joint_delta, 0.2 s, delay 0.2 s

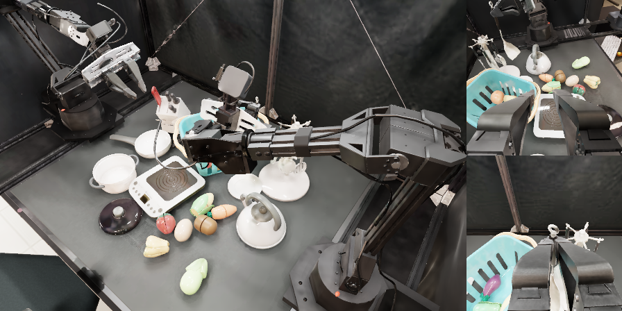R joints 18 -4 26 -75 98 116, 115 -147 302, 97 9 -23, 9 -100 -3, 8. L joints 5 -41 50 -21 17 33, 10 127 285, -4 -91 -41, -99 10 -11, 32. Camera -362 -452 730, 55 43 -72, 61 -79 0

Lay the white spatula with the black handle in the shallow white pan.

R555534525419473532492 L561584388394650647499
